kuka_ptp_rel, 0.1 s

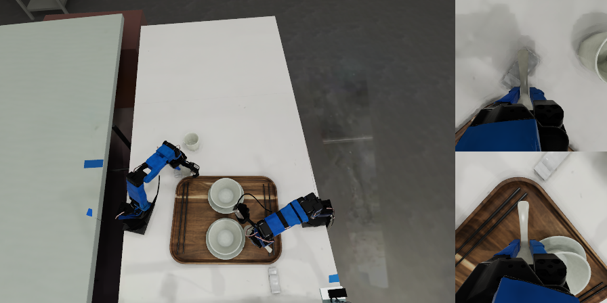R joints -22 11 -10 87 22, -104 -103 88, -2 4 -100, -72 69 4, 13. L joints -68 20 -7 76 -6, 194 169 48, 1 -1 -100, 72 -69 1, 13. Camera -197 -26 912, 46 1 -89, -2 -100 -2

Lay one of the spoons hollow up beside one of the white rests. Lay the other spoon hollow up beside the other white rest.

R: PTP_REL {A1 -6.56, A2 2.25, A3 -1.71, A4 0.08, A5 -0.57}
R: GRIP(0.0)
L: PTP_REL {A1 -3.85, A2 -0.02, A3 -0.04, A4 -0.10, A5 2.28}
L: GRIP(0.0)
